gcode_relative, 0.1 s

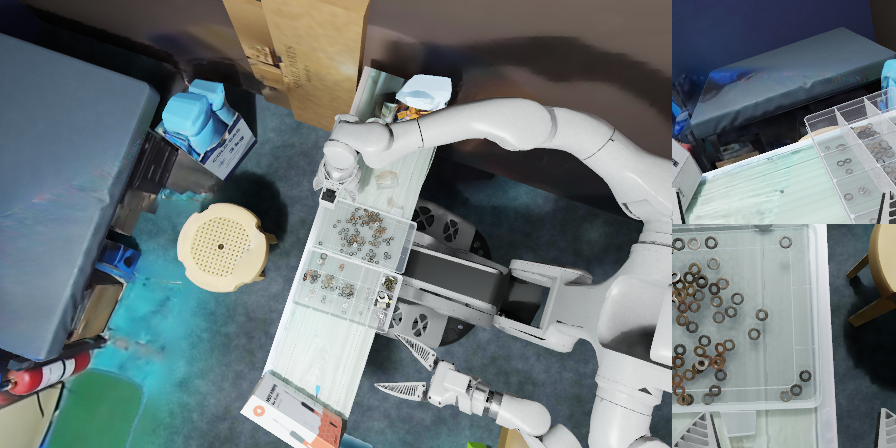R 630 -96 84, 0 15 -99, 100 1 1, 100. L 360 269 158, 93 2 -37, -11 -95 -30, 119. Camera 556 99 1278, 4 -9 -99, -94 -34 0

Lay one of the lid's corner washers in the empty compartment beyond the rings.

T1 G91 G1 X0.9 Y2.1 Z-3.3 A0.1 B-0.2 C0.0 S58.3
